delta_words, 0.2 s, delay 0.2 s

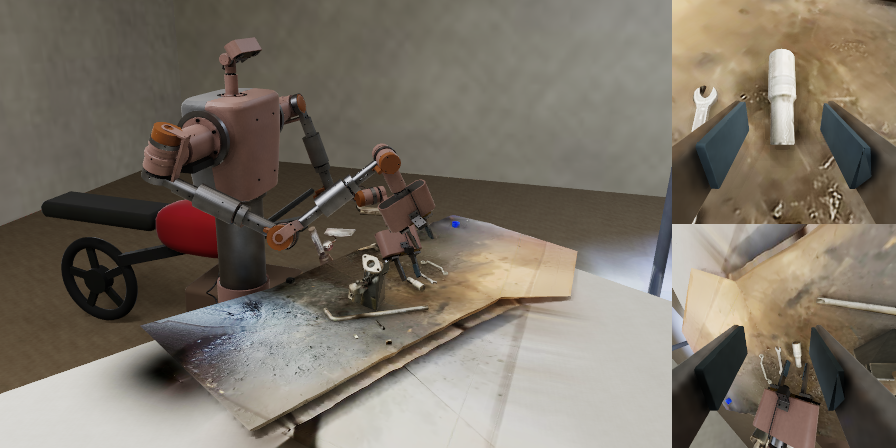R 245 637 1622, 43 89 15, -84 46 -30, 44. L 240 834 1807, 30 77 -56, -88 0 -47, 50. Camera 865, 0 34 94, 100 0 0

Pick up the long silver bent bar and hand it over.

R left 37 down 1 near 20 close 10 L open 1
